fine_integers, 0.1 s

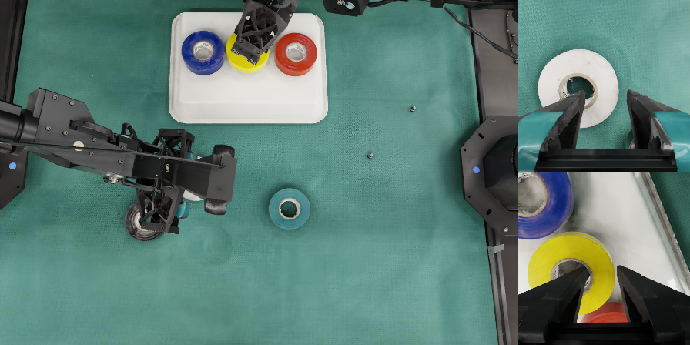R 229 -6 74, 13 24 -96, 90 -43 1, 22. L -40 100 32, -3 -25 -97, -99 12 0, 39. Camera -131 3 678, 19 -3 -98, 1 -100 3
22876,-561,7387,-25277,-15902,-3568,2219,-3971,10022,3229,19530,-21937,2457,3866

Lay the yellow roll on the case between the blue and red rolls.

22760,-860,6575,-25343,-15979,-3387,858,-3965,9530,2008,19539,-21934,2440,3966
